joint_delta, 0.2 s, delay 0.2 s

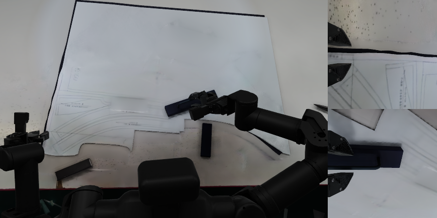R joints 72 -119 -53 -119 -20 20 23, 498 -141 79, 41 42 -81, 79 28 54, 33. L joints 12 42 33 -123 -2 88 -55, 357 534 46, 49 -3 -87, -6 -100 0, 34. Camera -10 14 1257, 37 -2 -93, -2 -100 1

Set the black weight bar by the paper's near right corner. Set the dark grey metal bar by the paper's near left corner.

R410536557481651350687516 L721578602374510384365516
